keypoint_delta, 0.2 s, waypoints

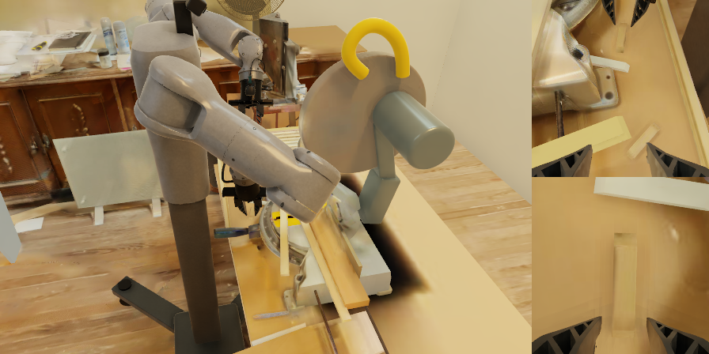R -46 773 873, 7 99 13, 99 -6 -9, 23. L -48 629 1103, 3 79 -62, -100 0 -4, 28. Camera 793, 0 59 81, 100 0 0

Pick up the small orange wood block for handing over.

R499508500505499499496500500 L500500500505500500496500500
